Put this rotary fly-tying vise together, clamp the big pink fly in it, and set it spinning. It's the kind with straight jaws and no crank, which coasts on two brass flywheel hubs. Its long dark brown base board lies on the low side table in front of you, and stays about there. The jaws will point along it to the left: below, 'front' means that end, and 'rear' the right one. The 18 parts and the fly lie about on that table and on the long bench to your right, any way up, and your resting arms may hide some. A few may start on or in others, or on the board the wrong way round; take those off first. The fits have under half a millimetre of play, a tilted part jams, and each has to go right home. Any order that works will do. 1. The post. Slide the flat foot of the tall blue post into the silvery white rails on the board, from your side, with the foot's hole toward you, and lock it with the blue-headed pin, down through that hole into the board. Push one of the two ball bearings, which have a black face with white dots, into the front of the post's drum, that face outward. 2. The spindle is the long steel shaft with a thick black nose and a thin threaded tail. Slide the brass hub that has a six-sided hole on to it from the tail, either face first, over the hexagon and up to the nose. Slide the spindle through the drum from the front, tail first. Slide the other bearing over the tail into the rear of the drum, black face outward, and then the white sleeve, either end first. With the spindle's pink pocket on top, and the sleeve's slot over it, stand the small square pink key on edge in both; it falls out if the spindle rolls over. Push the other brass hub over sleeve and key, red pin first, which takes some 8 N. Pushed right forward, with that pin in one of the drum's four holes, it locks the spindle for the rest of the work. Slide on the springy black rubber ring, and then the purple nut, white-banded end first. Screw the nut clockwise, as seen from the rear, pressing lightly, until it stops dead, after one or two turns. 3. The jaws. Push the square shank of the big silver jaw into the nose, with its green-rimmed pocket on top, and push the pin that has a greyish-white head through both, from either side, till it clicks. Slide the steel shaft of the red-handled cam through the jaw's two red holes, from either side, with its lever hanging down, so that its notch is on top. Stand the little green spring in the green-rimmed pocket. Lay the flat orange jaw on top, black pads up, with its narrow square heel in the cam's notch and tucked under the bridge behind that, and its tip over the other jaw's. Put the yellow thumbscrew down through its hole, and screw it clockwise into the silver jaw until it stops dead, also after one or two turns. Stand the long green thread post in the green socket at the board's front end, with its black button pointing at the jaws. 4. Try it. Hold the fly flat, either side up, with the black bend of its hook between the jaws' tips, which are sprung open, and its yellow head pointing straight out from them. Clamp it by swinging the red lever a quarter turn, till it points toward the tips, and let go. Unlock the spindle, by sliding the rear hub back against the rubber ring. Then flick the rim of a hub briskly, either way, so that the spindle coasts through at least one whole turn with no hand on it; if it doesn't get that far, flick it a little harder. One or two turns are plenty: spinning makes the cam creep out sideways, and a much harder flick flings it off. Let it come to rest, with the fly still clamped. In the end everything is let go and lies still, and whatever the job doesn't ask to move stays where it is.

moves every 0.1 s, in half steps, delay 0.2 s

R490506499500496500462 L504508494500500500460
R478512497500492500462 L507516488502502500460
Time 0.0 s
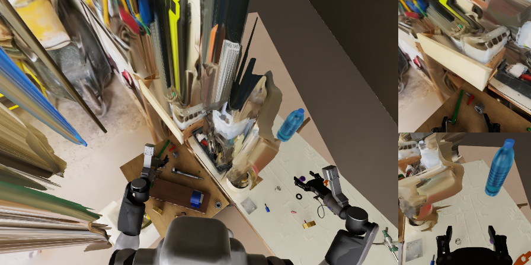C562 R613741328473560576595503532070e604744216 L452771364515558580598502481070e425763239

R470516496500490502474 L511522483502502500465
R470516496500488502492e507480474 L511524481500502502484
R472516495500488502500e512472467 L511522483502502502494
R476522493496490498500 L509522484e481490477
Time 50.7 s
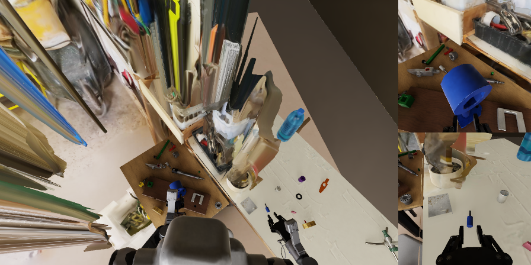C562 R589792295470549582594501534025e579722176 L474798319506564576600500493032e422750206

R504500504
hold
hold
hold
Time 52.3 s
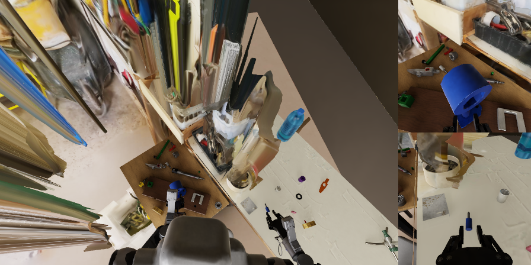C562 R588795298474551582595500530025e577726177 L474798319506564576600500493032e422750206

R496504508
R494502508
R494504508
R496506506
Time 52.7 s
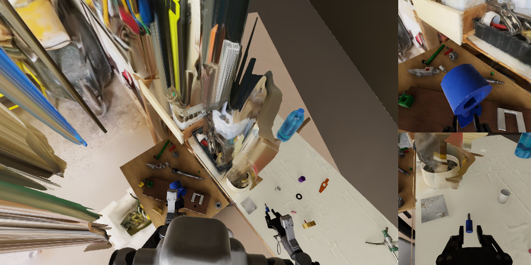C562 R588796300475551583596500529025e577727177 L474798319506564576600500493032e422750206

R496504508
R496502506
R496502506
R496504506
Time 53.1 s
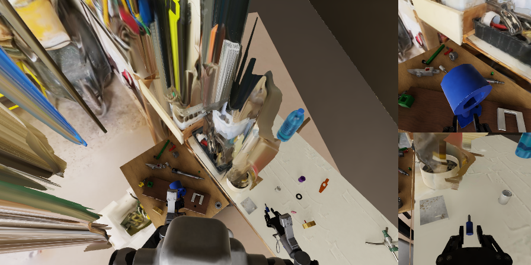C562 R587797301475551583596500529025e577729178 L474798319506564576600500493032e422750206

R496506508
R496504504
hold
hold
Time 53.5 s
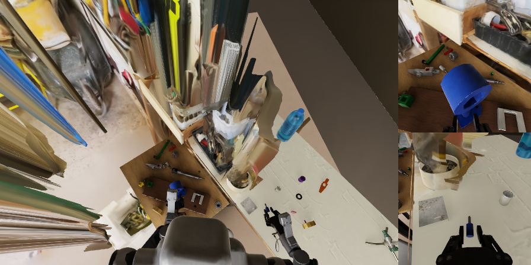C562 R587797302475551583596500529025e578730179 L474798319506564576600500493032e422750206

hold
hold
R500502500
R500506500
R500504500
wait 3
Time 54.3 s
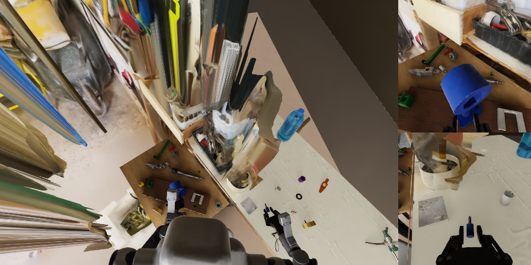C562 R587798302475550583596500529025e578730179 L474798319506564576600500493032e422750206

R498502502500500500493
R498500506500500500493
R498500504500500502494
hold
R498500502500500500483
R498500502500500500483
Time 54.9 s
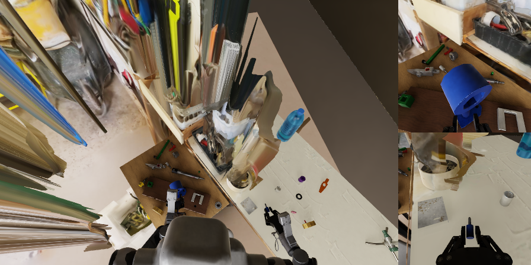C562 R587798303475550583596500529018e578730179 L474798319506564576600500493032e422750206

R498500502500500500488
R500500500500500500488
R500498500500500500488
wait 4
L501506512
L503512520
L501514522
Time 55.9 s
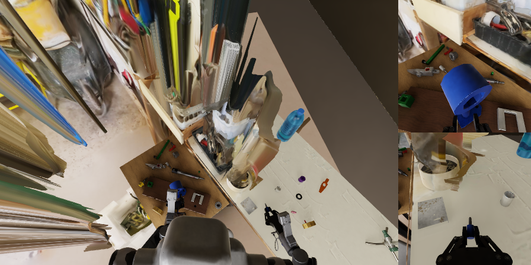C562 R586798303475550583596500529013e578731179 L474798320506564576600500493032e422750206

L501512518
L501512514
L501512512
L501512512
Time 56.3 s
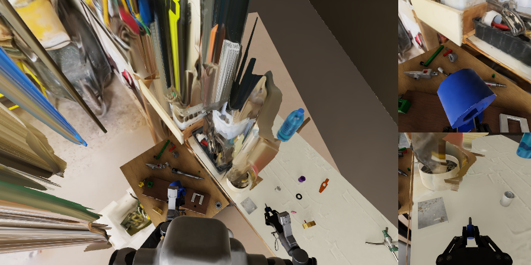C562 R586798303475550583596500529013e578731179 L475800323506564577600500493032e424753209

L501512512
L500508508
L498504504500500500491
L500502502500500500491
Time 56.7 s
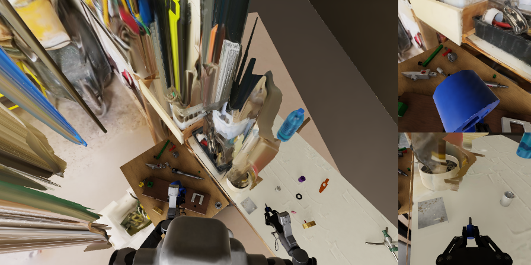C562 R587798303475550583596500529013e578730179 L475802326506564576600500493032e424754210

L500504502500500500492
L500504502
L500502502500500500478
L500502502500500500479
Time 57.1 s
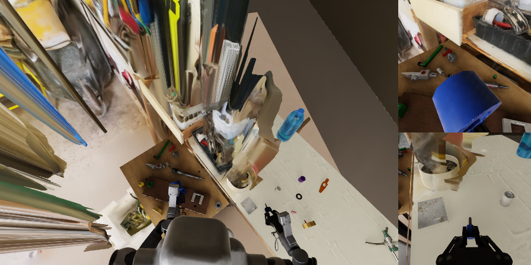C562 R586798303475550583596500529013e578730179 L475802326506564577600500493022e425754211

L500502500500500498482
L500502500500500498482
L498502500500500500482
hold
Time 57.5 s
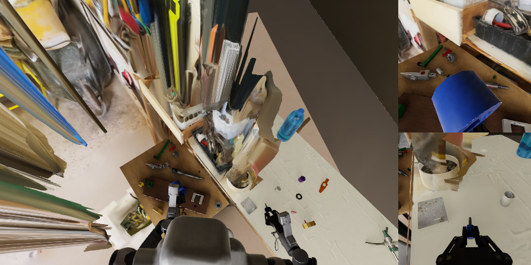C562 R586798303475550583596500529013e578730179 L475802326506564577600500492019e424754211

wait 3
R498490500 L500496498500504500490
R498478500 L500490498
R496470500502498498490 L500486498500506500490
R496470500 L502482500500508500490
R498472500 L500482500500508500490
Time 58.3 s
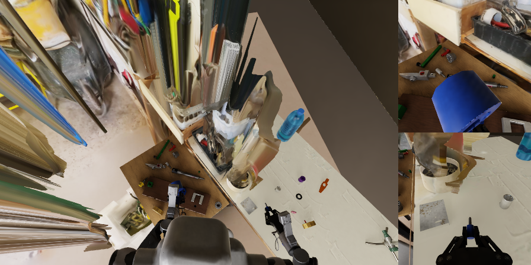C562 R586795303475550583596500529013e578729179 L475801326508564576600500490019e423754211

R500482498500498500490 L502486500
R490486501506492494490 L502490498502510500490
R480486503509488490490 L506494496502518500490
R474484505511486489490 L502492496502520500490
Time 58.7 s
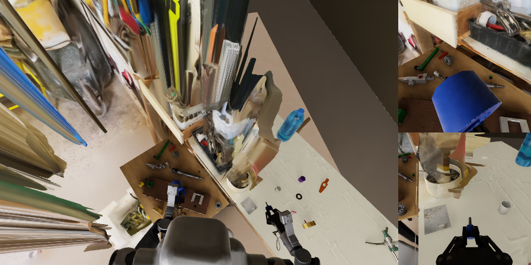C562 R585790303474549583595498531013e578727178 L475799326512564576599500485019e420753212

R476488503510486492490 L502492496500518500490
R476490503510486492490 L502492496500520500490
R472492505511484489490 L504494496502522500490
R470492506511482487490 L504494498502524500490
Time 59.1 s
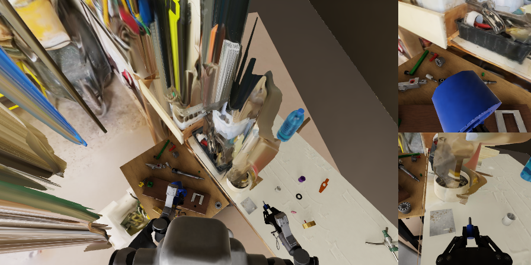C562 R581787304470545584591488539013e579727177 L476799324522564573596499471019e412749214

R480496505508490494490 L502496498500516500490
R480494505510490494490 L500494500502516500490
R476492505511486489490 L508492498502522498490
R474490507511484487490 L504494498502524500490
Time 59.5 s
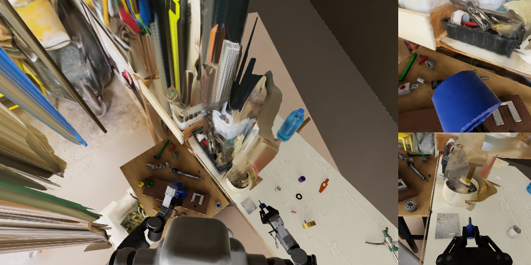C562 R576785305464541584586479547013e580727178 L477799323533564569591499458019e404745217

R482494507508488492490 L500494500502516502490
R480494507510488494490 L500496500502516502490
R474492507513484489490 L508496496502522500490
R472492507513484487490 L504496498502524500490
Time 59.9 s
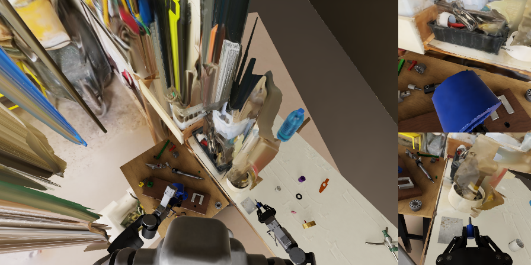C562 R572783306459538583579469553013e581728179 L478798322543564564584499445019e397741221

R482494505508490494490 L500498500500514500490
R482496505508490494490 L500498500502516500490
R474494507511486489490 L508496494502522500490
R470492510515482487490 L504498496502524502490
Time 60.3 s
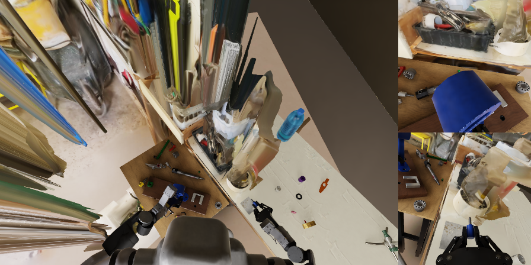C562 R567782307453535581571460558013e582729180 L480798321552563557575499434019e392737225

R482494507510488494490 L504496500502516500490
R484496507508490494490 L504498498500516500490
R474496505511486489490 L508498494500522500490
R470494508515482487490 L508496494502526500490
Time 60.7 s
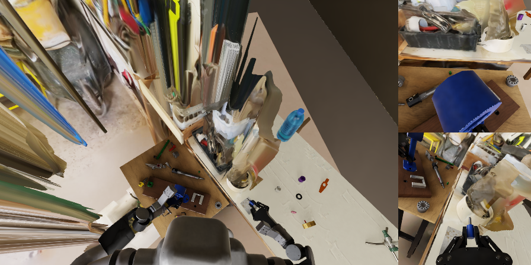C562 R563781308448532579562451561013e584731182 L481798319560563549565499424019e388734230

R482496507510490494490 L504498498502516500490
R482498509510490494490 L504498498502514502490
R474498507511484489490 L510498492500522500490
R470496510513482487490 L510496492500526500490
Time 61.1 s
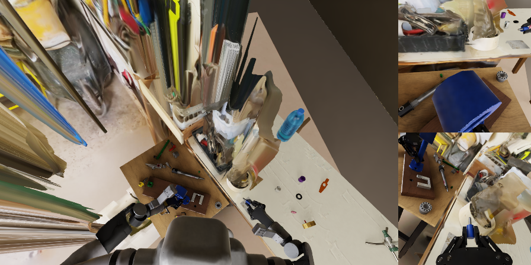C562 R558780308443530576552442562013e585733184 L482798318566563540553499415019e386731234

R482496507510490494490e497516510 L504498500502514502490
R482496507510490494490 L506498498502516500490
R476500507511486489490 L511498489502524498490
R470498508513484487490 L508498492502524500490
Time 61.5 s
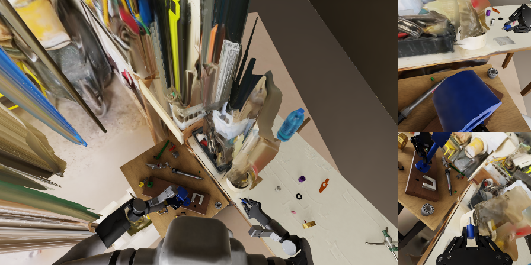C562 R554780309437528572542434562013e586736187 L484798316571563530540499408019e385730238

R470498508515482487490 L510498492500524500490
R470496510515482489490 L512498491500526500490
R473498511513482489490 L512498493502526500490
R470500510515482487490 L514496493502526500490
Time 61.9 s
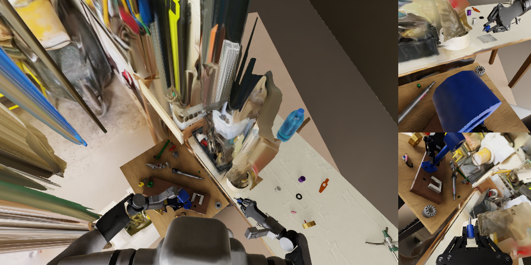C562 R548780310431528567528425560013e586739190 L485798313576563517523498403019e385731242

R470502510515482487490 L514496493502526500490
R470500510515484489490 L516496493502526498490
R470500510515482487490 L516496493502524498490
R470500510513482489490 L514498495500524498490
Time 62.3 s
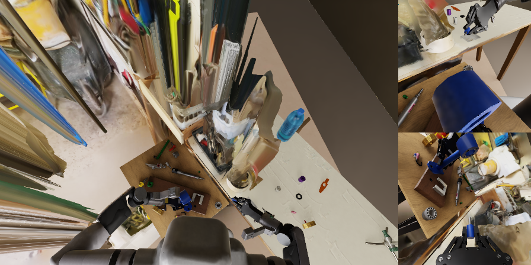C562 R542780311426528561513417554013e587743194 L487798310577564502504499400019e386733248

R470502510513482489490 L514496493500526498490
R482500507510490494490 L512496499502516500490
R482500507510490494490e523500519 L512496499502514500490
R474504507511486489490e529500525 L512498491500522498490
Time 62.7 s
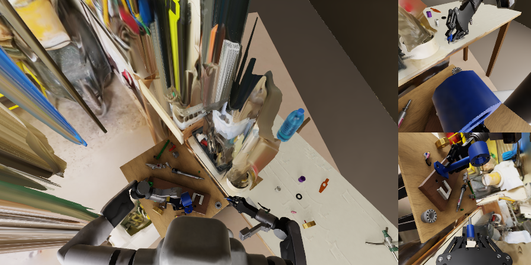C562 R537781312421529554500412547013e588747199 L489798308576563489487499401019e389736253

R470508506513482487490 L516498493500526498490
R480502505510488494490 L512498499502514500490
R482502507510490494490e521500523 L512496499502514498490e504492534
R476506507511486489490e529498529 L512498491500522498490e506492546
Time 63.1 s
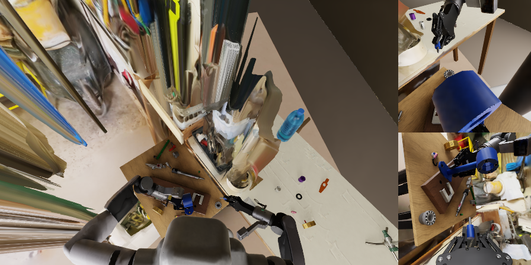C562 R532782313418531549489409540013e591748203 L490798307574564478473499404019e392739259

R470508506513482487490 L510500494500526500490
R480504505510488492490 L510496499502516500490
R482502507508490494490e527496527 L512496499502516500490
R478506505510486492490e534492534 L510498494500520500490e510488546
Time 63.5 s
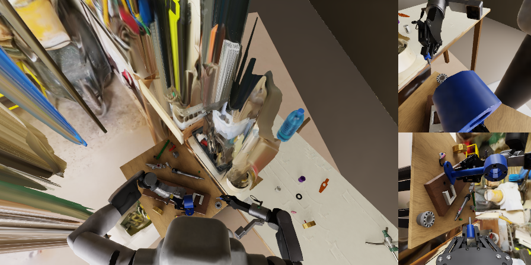C562 R528783314416533544479407531013e594749208 L492798305571563468460499409019e393738266

R476510503511484487490 L514498495500520498490e511482552
R480506505510486492490 L508500500502518500490
R482502505510488494490e526494531 L508498498500516500490
R484504507510490494490e532488532 L512496495500516500490
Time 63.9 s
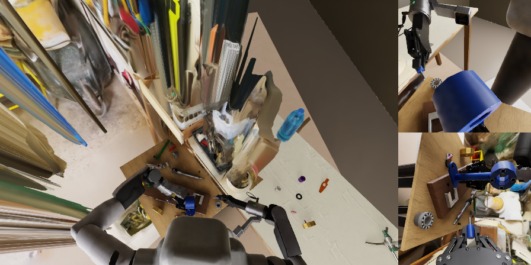C562 R524785314415536538471407523013e598748213 L493798304566563459448499414019e396737273

R484508503508490492490 L510498497500514500490e510482540
R486506505506492492490 L510498497500514498490e506474542
R486504505506492494490 L502500500502512500490
R488504503506492496490e523488527 L504500500500510500490
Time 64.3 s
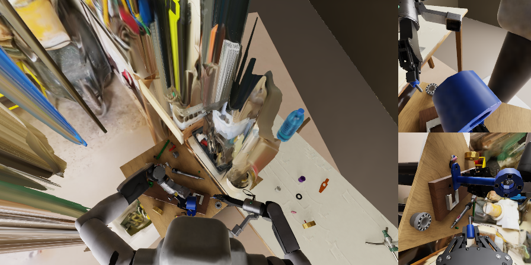C562 R521786315414538535465408515013e602747219 L495798303561563452439499420019e398736278

R490502503506494498490e527484525 L508498496500508500490
R496506500504494494490 L508500498500506500490e503476528
R492504502504494496490 L506502498500506500490e502470532
R492502504504494496490 L498504502502506502490
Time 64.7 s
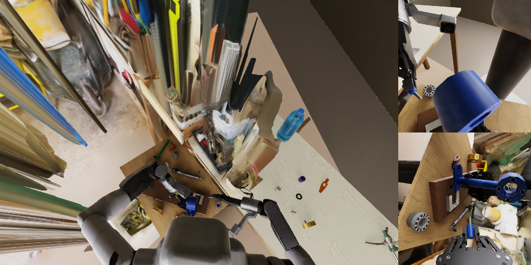C562 R518786316414539532462408510013e605746222 L495798302558563449435499424019e400734282

R492502502504496496490e513494519 L500502502500506500490
R490502503506496496490e515492519 L506502500
R490504501506494496490 L508502498500504498490e505476526
R492502502504494498490 L506500498500506498490e506470530
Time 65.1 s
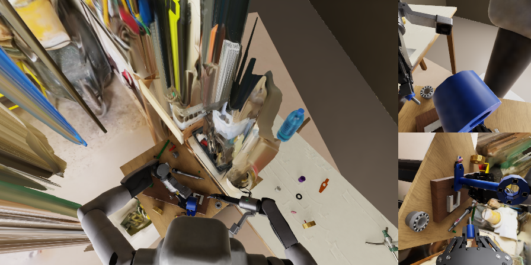C562 R517787316414541530459409507013e606746225 L495799303556563447432499427019e400731287

R492502502504494498490 L498502500502508502490
R490502504504494496490 L504502500
R490502504504494496490e509494520 L506502498500506500490
R492502504504496498490e511492519 L504504498e511478523
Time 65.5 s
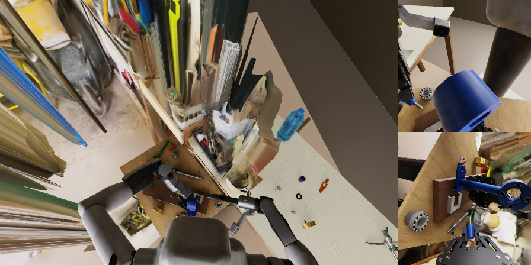C562 R515788316414543528456410502013e606746227 L496799302554563445429499429019e402727290

R498502502 L504502500e507478522
hold
L502498500
L504498498
